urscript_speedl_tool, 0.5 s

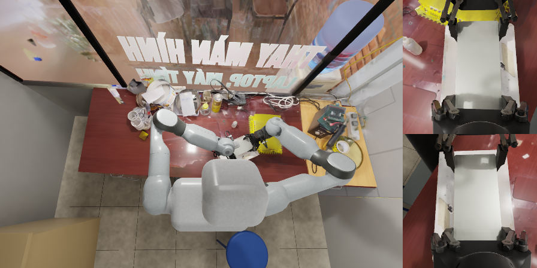R 321 1262 302, -30 94 -15, -41 1 91, 78. L 219 1254 256, 29 95 12, 41 -1 -91, 78. Camera 1413, 1 96 29, 100 -1 0

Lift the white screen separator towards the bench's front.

speedl(in_tool([-0.009, -0.001, 0.025, 0.00, 0.00, 0.00]), a=5) # right
rq_move(85) # right
speedl(in_tool([-0.010, 0.000, 0.026, 0.00, 0.00, 0.00]), a=5) # left
rq_move(83) # left
